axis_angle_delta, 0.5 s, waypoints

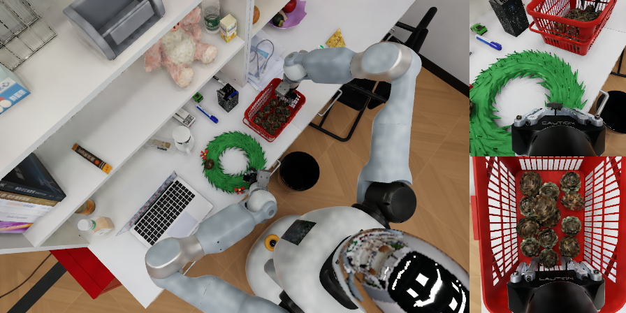R 459 -463 36, 0 0 -100, 100 7 0, 39. L 359 -136 39, 47 -40 -79, -78 -61 -15, 0. Camera 223 118 1227, 18 -20 -96, -73 -68 0

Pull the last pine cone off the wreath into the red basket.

right position: 0.0 0.8 9.8; rotation: 0.94 -0.27 -0.20 1.7; gripper: 3.8
left position: 0.2 0.1 0.1; rotation: 0.84 -0.31 0.44 0.2
